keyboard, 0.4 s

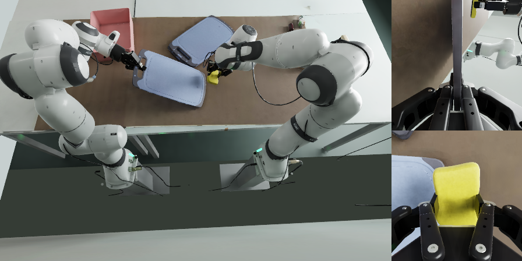R 107 976 706, -36 93 3, 93 36 -8, 51. L -257 884 677, 84 43 -32, 44 -90 -4, 8. Camera 1041, 1 93 36, 100 -1 0

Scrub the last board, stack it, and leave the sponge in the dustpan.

R> a14 f8 w5 x40 L> f9 s1 x8
